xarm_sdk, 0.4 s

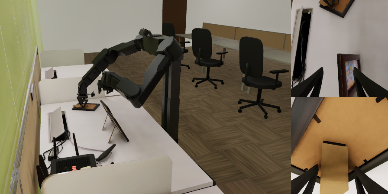R 586 -451 26, 10 1 -99, -13 99 0, 62. L 483 -73 247, 16 -55 -82, -98 -3 -17, 53. Base. Camera 838 1626 839, -34 -87 -34, -93 37 0
right.set_servo_cartesian([585.8, -451.3, 26.3, -179.9, 5.9, -172.6])
right.set_gripper_position(529)
left.set_servo_cartesian([483.3, -72.5, 247.5, -168.0, -33.2, -94.9])
left.set_gripper_position(451)
base.move(0.0, 0.0, 0.0)

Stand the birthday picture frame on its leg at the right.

right.set_servo_cartesian([581.8, -450.4, 24.5, -180.0, 5.5, -172.5])
right.set_gripper_position(237)
left.set_servo_cartesian([483.3, -72.4, 247.3, -168.1, -33.2, -94.8])
left.set_gripper_position(460)
